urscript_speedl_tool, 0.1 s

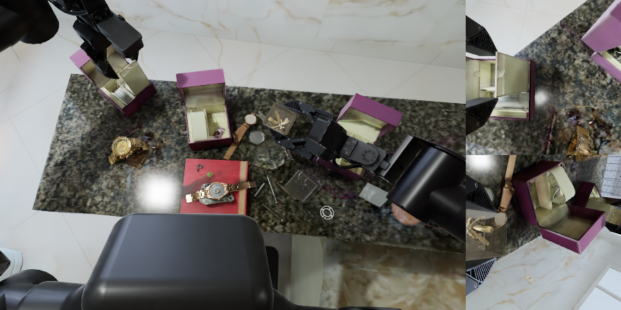R 108 671 298, -63 51 59, 47 -35 81, 59. L -278 641 428, -1 100 0, -67 -1 -75, 55. Camera 761, -1 96 29, 100 1 0

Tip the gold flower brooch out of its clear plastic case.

speedl(in_tool([-0.004, 0.053, 0.021, -0.19, -0.15, -0.28]), a=5) # right
rq_move(124) # right
speedl(in_tool([-0.004, 0.001, -0.024, 0.00, 0.00, 0.00]), a=5) # left
rq_move(117) # left
